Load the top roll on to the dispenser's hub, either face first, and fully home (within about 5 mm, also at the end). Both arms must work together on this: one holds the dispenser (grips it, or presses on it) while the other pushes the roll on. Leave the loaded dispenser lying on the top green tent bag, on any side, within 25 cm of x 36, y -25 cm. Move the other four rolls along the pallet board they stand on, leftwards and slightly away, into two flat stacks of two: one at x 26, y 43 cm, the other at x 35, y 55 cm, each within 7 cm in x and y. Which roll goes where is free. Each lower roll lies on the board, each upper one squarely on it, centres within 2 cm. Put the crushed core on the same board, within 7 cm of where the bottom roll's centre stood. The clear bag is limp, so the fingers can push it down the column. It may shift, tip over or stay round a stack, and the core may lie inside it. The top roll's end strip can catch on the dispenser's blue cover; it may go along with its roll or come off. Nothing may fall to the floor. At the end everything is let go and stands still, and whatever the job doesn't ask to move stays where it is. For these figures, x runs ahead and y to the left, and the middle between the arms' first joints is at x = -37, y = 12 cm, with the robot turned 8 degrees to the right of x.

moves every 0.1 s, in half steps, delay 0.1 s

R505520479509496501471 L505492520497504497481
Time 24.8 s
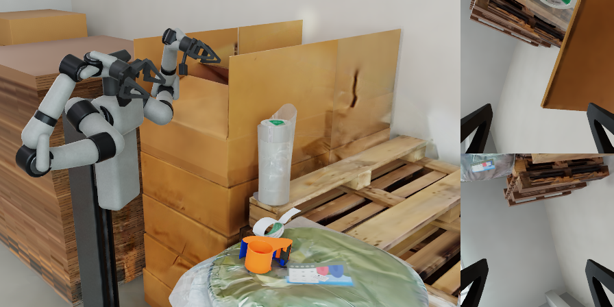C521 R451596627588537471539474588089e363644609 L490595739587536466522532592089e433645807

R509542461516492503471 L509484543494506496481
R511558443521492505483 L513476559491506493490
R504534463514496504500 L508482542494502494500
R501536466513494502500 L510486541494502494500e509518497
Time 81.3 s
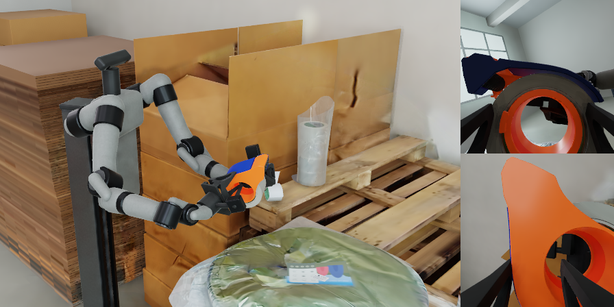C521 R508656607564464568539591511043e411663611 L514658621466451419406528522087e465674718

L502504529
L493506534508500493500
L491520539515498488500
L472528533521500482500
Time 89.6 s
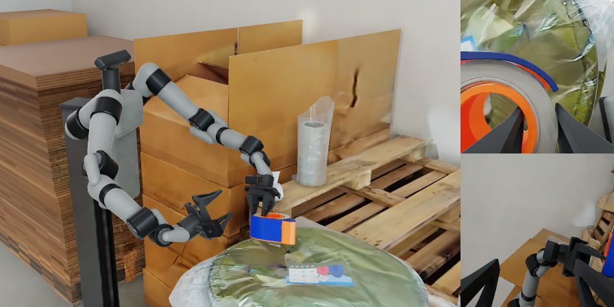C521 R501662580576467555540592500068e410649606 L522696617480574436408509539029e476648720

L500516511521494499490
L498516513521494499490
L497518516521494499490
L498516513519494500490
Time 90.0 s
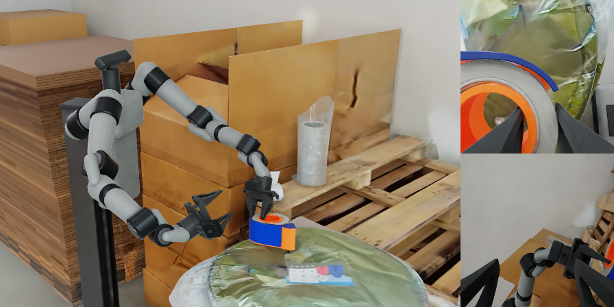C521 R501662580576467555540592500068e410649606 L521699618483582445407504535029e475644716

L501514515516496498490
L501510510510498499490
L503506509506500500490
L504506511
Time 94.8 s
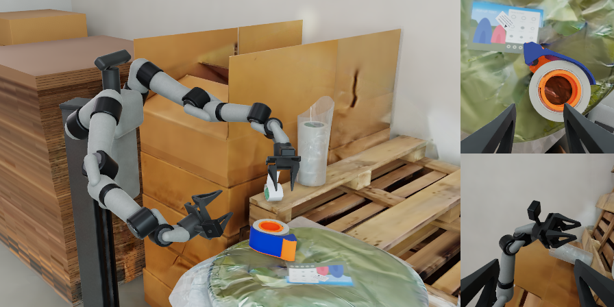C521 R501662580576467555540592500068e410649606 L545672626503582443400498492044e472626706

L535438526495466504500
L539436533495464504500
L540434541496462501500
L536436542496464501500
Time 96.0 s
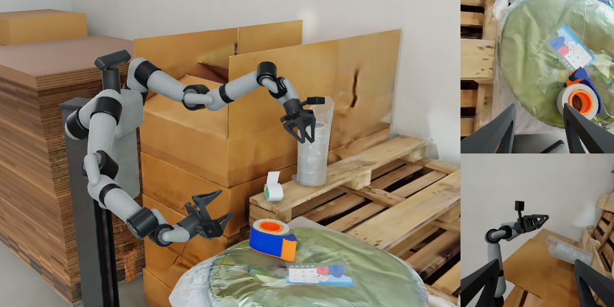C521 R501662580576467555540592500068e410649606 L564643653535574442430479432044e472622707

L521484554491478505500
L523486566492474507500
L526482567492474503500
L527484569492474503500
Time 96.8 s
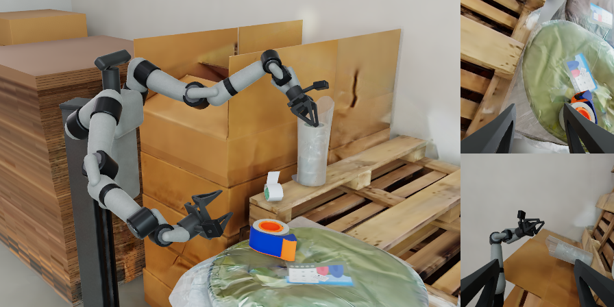C521 R501662580576467555540592500068e410649606 L572637675548568444457463418044e473621709

L519494565497474503500
L513500561498474505500e491476499
L512498557497472503500e487472494
L507498538501480502500
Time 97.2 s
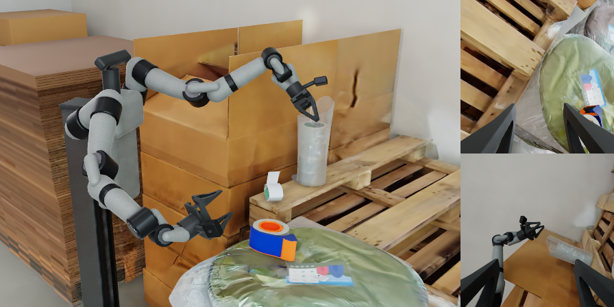C521 R501662580576467555540592500068e410649606 L576637692557568455479459411044e472618709

L505506538507480502500
L505514551507474502500
L505510538501480502500
L507514538504484501500e492490496
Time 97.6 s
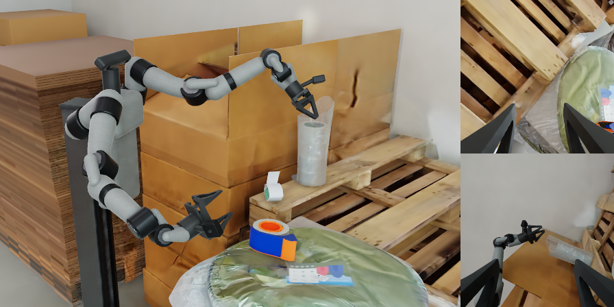C521 R501662580576467555540592500068e410649606 L577639701562572468493464407044e471617708

L507520550508482499500e492492496
L505520562513480500500
L508516563515488499500
L512518574516492497500
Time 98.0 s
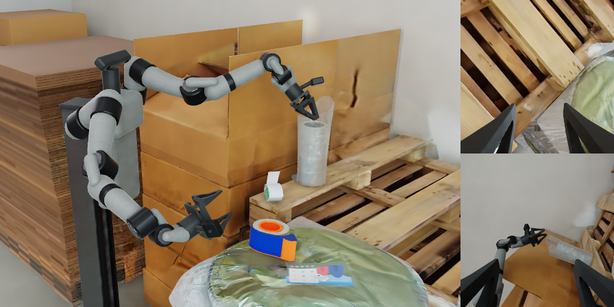C521 R501662580576467555540592500068e410649606 L578642710565573478504468405044e470617708

L512526581518492496500
L514524588518494496500
L515520578517500494500e506510511
L514516582516500492500e506510511
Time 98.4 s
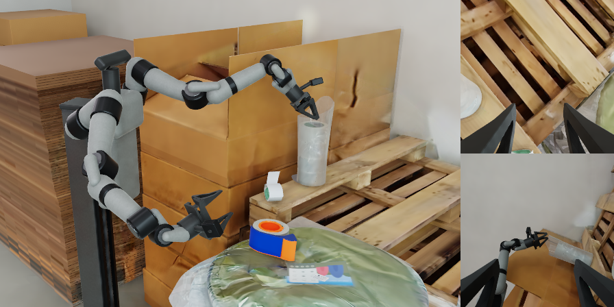C521 R501662580576467555540592500068e410649606 L581646723568572487505477403044e472620709

L512514583517502494500
L516508579518504491500
L516514579517502494500
L507514555512500498500
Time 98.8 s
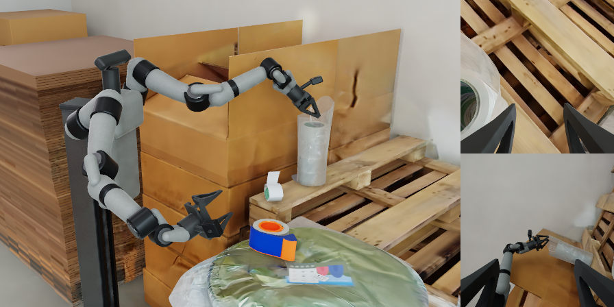C521 R501662580576467555540592500068e410649606 L584648737572569493502487401044e473623711

L505510545512502498500
L507504542511502496500
L506506540511502496500
L503508539510502499500
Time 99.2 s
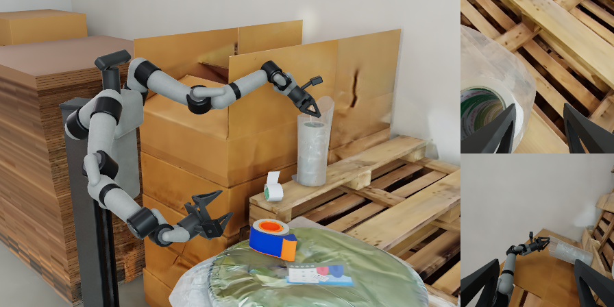C521 R501662580576467555540592500068e410649606 L586649745574567495500493400044e475626713

L502506535508500499500
L502502529508500499500
L502502525506500500500
L502502523506500500500
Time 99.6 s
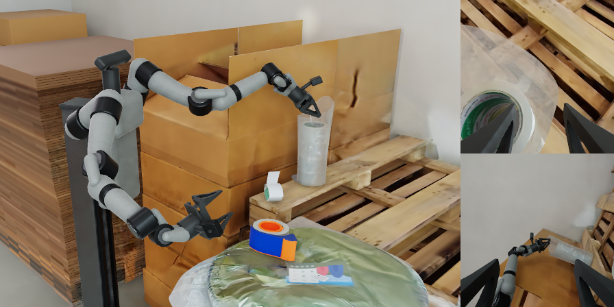C521 R501662580576467555540592500068e410649606 L587650750575566497500496400044e475627714

L502504523506502500500
L502508518506502500500
L499506520506500500500
L497502516
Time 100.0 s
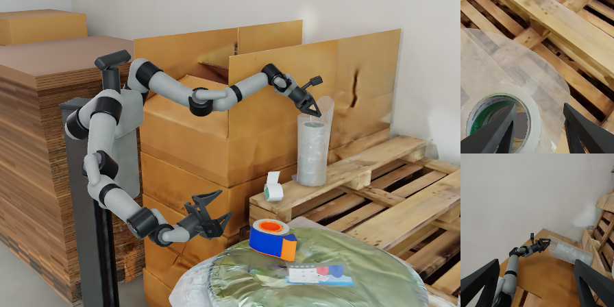C521 R501662580576467555540592500068e410649606 L588651752576565498499498400044e476628715

L497500510
L498500505
L498500505
hold
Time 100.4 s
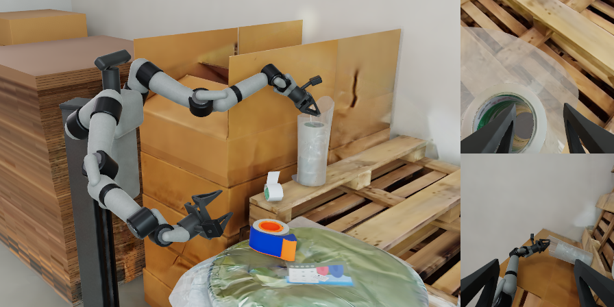C521 R501662580576467555540592500068e410649606 L588651754576565499499500400044e476629715

hold
hold
L511524507
L522548509501500502500
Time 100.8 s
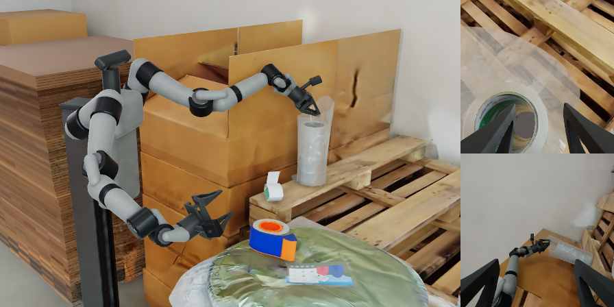C521 R501662580576467555540592500068e410649606 L588651754576565500499501400044e476629715

L518546504
L509546495
L506536492
L505538490
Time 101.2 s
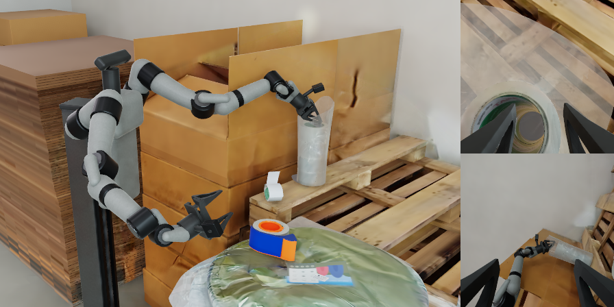C521 R501662580576467555540592500068e410649606 L590659756574567502499503400044e477632718

L501536491
L504528486
L504522488
L502526489494502500500
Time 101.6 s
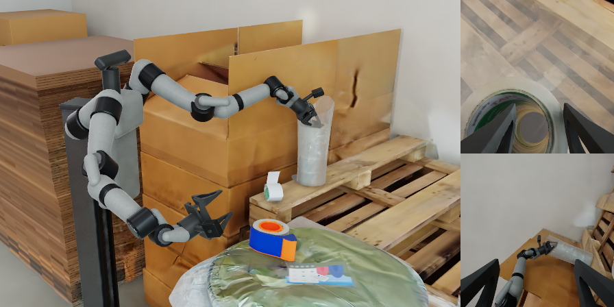C521 R501662580576467555540592500068e410649606 L590663757575566502499504400044e477634718

L500532489494500500500
L499536492494500500500
L499542490492500503500
L497548491493498505500
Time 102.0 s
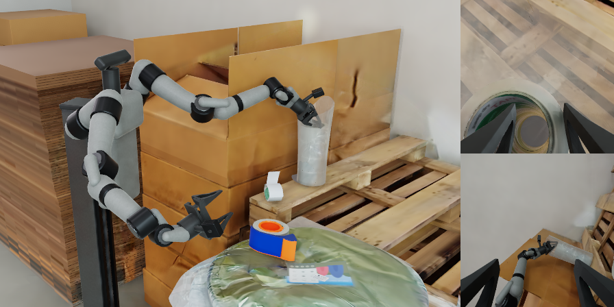C521 R501662580576467555540592500068e410649606 L591663757576564502498505400045e477635717

L495546491493498505500
L495546491493500505500
L493546492491500505500
L492546490491500505500
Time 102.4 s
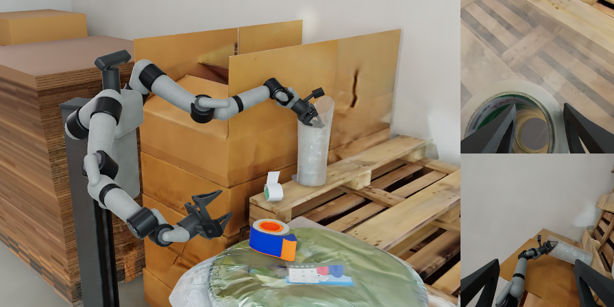C521 R501662580576467555540592500068e410649606 L592663757577564502499505400045e477635717

L493546492492498507500
L493546492492498507500
L492546490492500507500
L492546488490500508500
L492546490492498507500
L492546490492498507460
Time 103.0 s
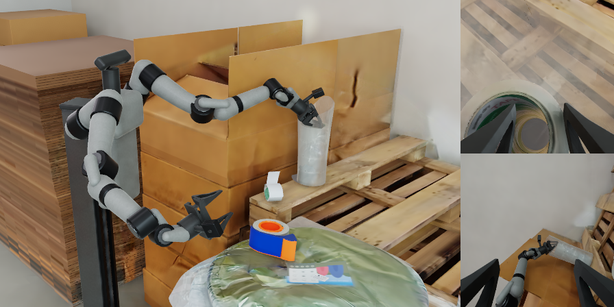C521 R501662580576467555540592500068e410649606 L592663757577563502499506400045e477635717

L492546490490500508460
L490548495492498507469
L489548504492496507490
L487548507494496508500
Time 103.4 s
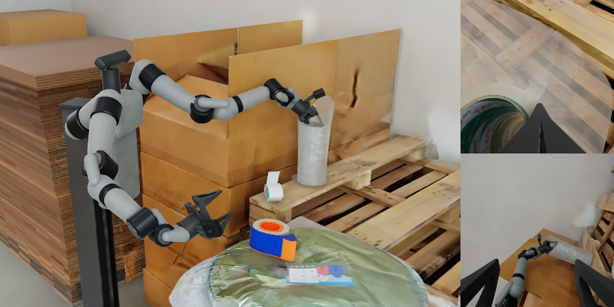C521 R501662580576467555540592500068e410649606 L592663754578563499496504400000e477635716

L488548508494496508500
L488548508494496508500
L488548508494496506500
L488548508494496506500
L489548506493496509500
L488546508493494509500
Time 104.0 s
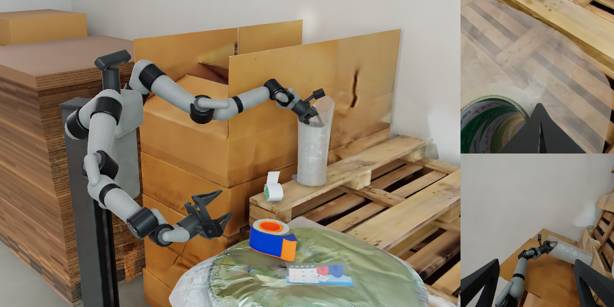C521 R501662580576467555540592500068e410649606 L592663754578563499496504400000e477635716

L490534508494494508500
L493522505494494506500
L496494506495490504500
L499464509497484499500
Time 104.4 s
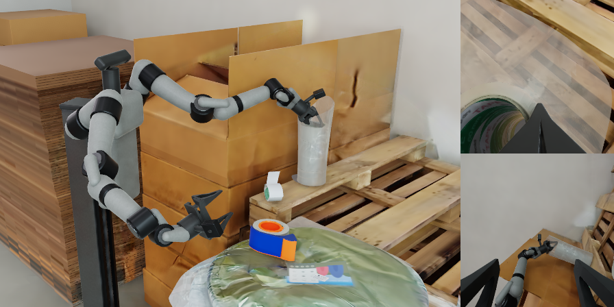C521 R501662580576467555540592500068e410649606 L591663754576565502499504400000e477634717

L503434501498480494500
L506414487494480489500
L494424470493478492500
L480450462491474499500
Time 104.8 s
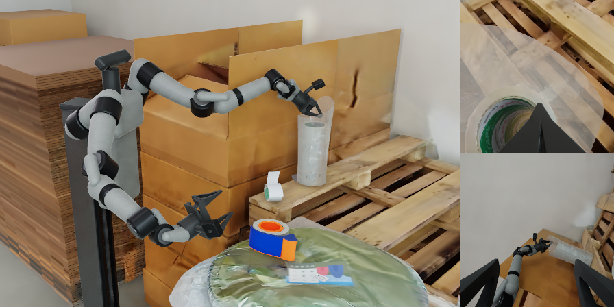C521 R501662580576467555540592500068e410649606 L591652757577562514513506401000e477629716

L470480439487478505500
L465498421486482507500
L469504426487488505500
L468500429489490504500
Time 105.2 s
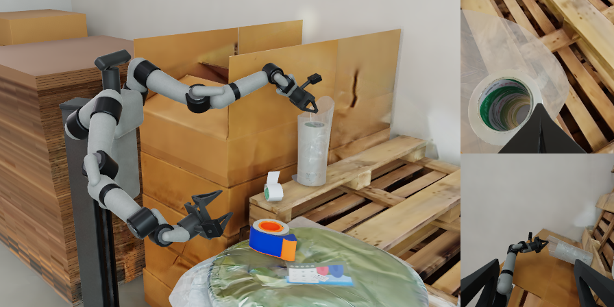C521 R501662580576467555540592500068e410649606 L584648749572565525530504405000e473624711

L463500432489490506500
L466502429489492506500
L480500443491496503500
L485502457491498503500
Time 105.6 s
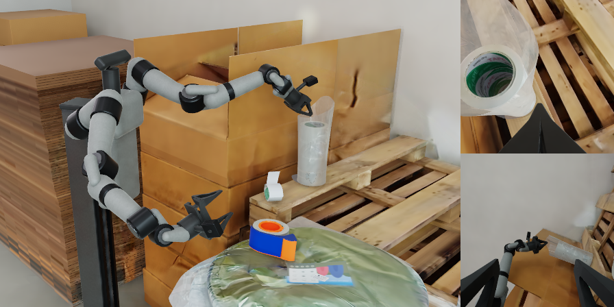C521 R501662580576467555540592500068e410649606 L578648739567568528536503407000e469622704

L482504462491498503500
L483504464492498503500
L486504460492500503500
L489504464492500501500
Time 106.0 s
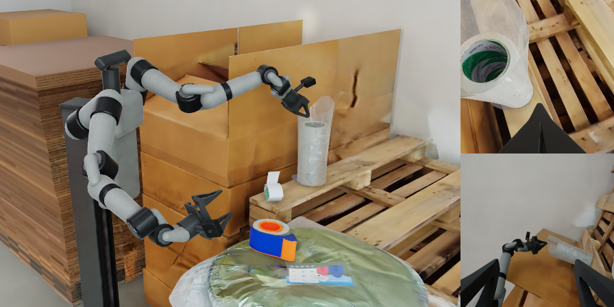C521 R501662580576467555540592500068e410649606 L575648735565570530539503408000e467621701

L490502472492500501500
L491502474492500501500
L492502473492500501500
L491502474492500503500
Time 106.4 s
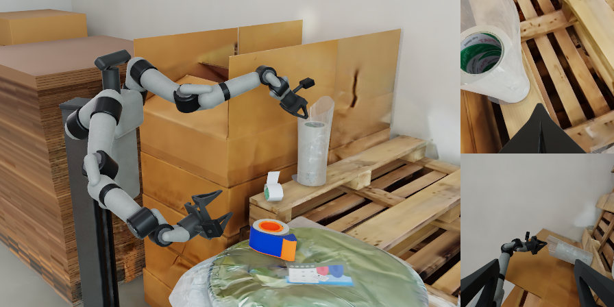C521 R501662580576467555540592500068e410649606 L573648732564571530539503408000e465621699

L493504475492500503500
L496502478494500500500
L500504481494502500500
L500504483494502500500
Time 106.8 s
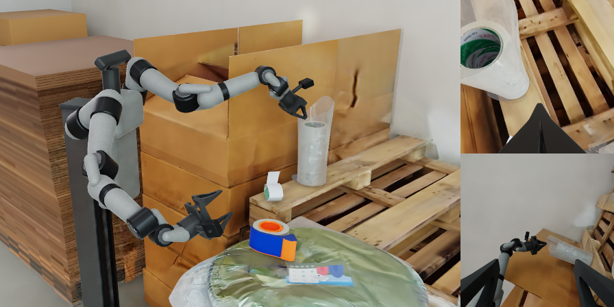C521 R501662580576467555540592500068e410649606 L572648730563571530540503408000e464620699

L500504487494500500500
L500504487494500500500
L501504485494502500500
L501500491
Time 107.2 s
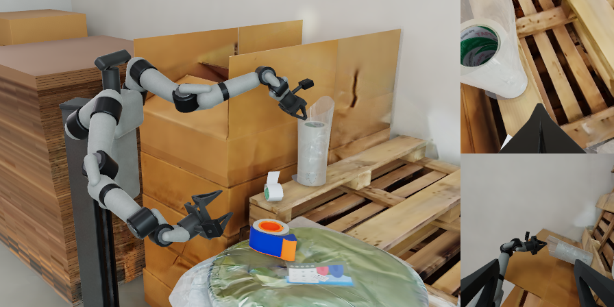C521 R501662580576467555540592500068e410649606 L572648730563572529540502409000e464620699

L500500494
L500500494
L500502494
hold
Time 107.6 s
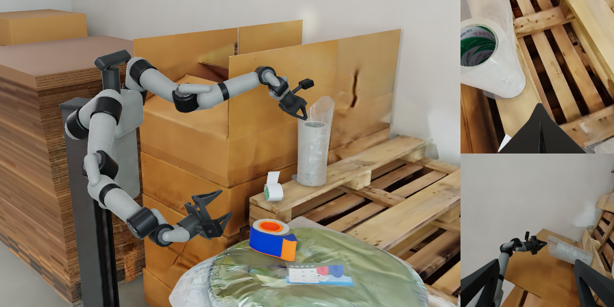C521 R501662580576467555540592500068e410649606 L572648729564572528540501408000e464620699

hold
hold
L520506520501508496540
L543510542499518492540
L535510556507514495537
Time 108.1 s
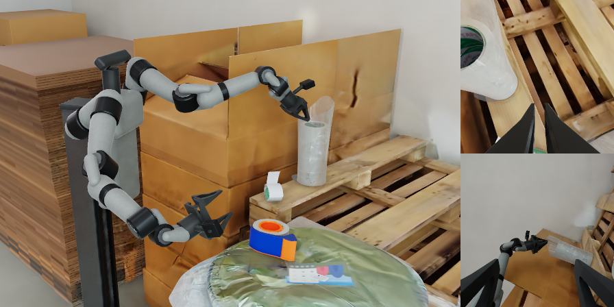C521 R501662580576467555540592500068e410649606 L576648727569571518531495405030e466621700

L531514576511510496516
L539512567511518494505
L531510557509516497500
L523514566510514499500
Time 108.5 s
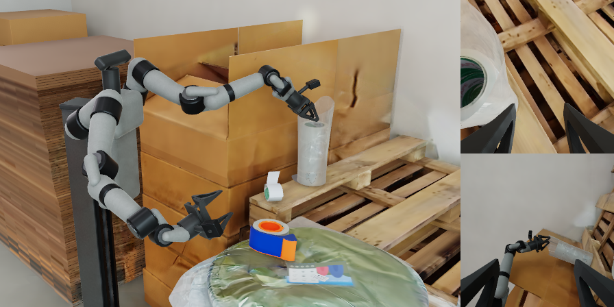C521 R501662580576467555540592500068e410649606 L582650736572568512522495403045e470624705

L525514563510516499500
L521514560510516499500
L510512547511508500500
L505512538509506501500
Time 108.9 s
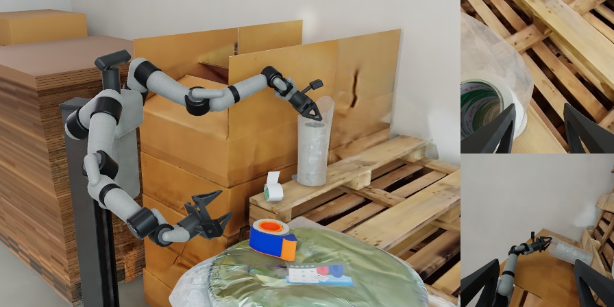C521 R501662580576467555540592500068e410649606 L587652745575566505511495401045e473626710

L505512532509510501500
L506514534509508501500
L503516539510504503500
L503512531510506503500
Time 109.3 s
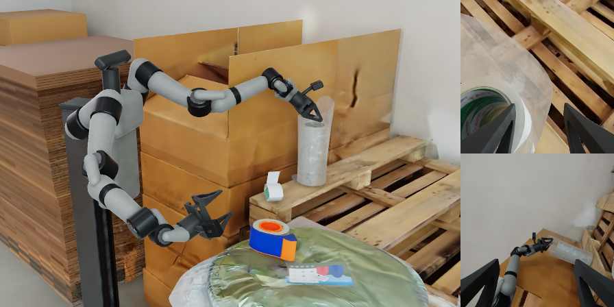C521 R501662580576467555540592500068e410649606 L589655749576565500504496400045e475628713

L501510527510506503500
L501510527509504501500
L501510527509504501500
L499510526508504504500
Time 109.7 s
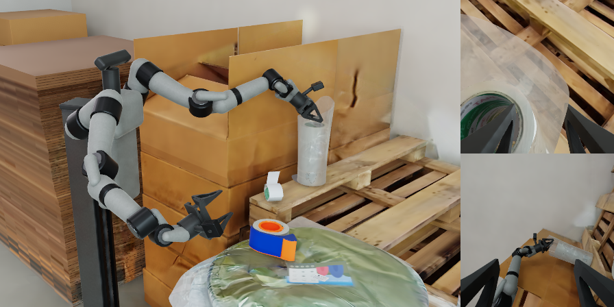C521 R501662580576467555540592500068e410649606 L589656750576565498500496400045e476629715

L498508524508502504500
L497504520510500503500
L498504513510500503500
L498504513507500502500
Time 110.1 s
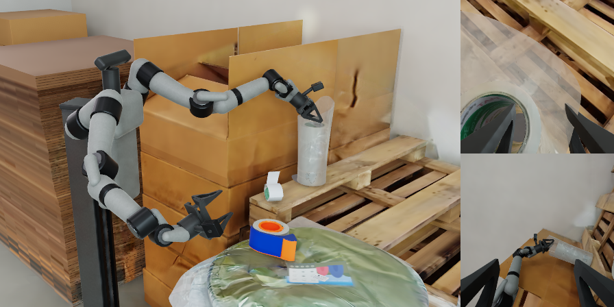C521 R501662580576467555540592500068e410649606 L589656752576565497499496400045e476630716

L498504511507500502500
L496504514507498502500
L497504510505498502500
L498500507
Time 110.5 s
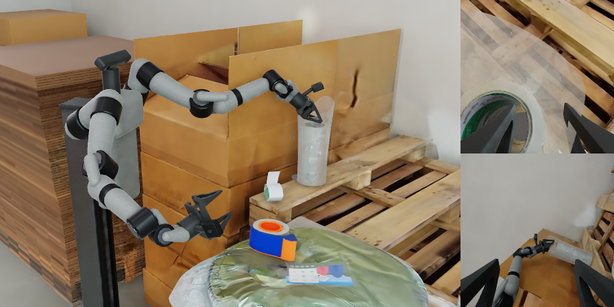C521 R501662580576467555540592500068e410649606 L589657752575566498499498400045e476630716

L499498504
L499500504
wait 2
L506516504
L513532506504500499500
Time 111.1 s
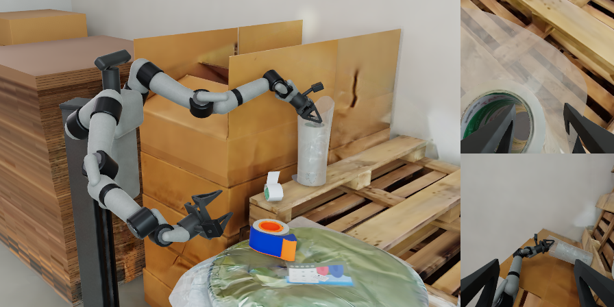C521 R501662580576467555540592500068e410649606 L589657753575566499499500400045e476630716

L511532502
L507532489
L505524485493502498500
L505518485493502498500
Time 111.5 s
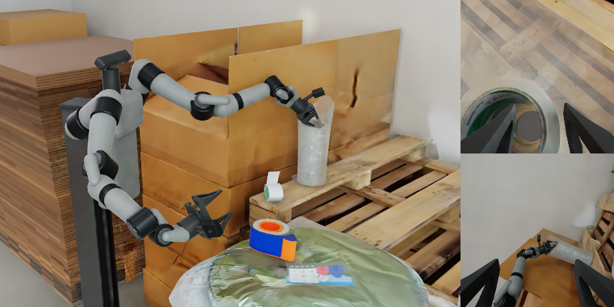C521 R501662580576467555540592500068e410649606 L590663756574567502499504400045e477633717

L505520490493500498500
L505520490492500496500
L504520488493502498500
L502518489493502498500
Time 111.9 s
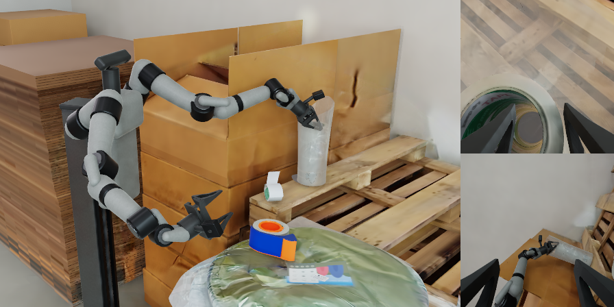C521 R501662580576467555540592500068e410649606 L590666756574567503500504400045e477634717

L503514490492502496500
L504516492492500496500
L502518495493500498500
L502514493493500498500
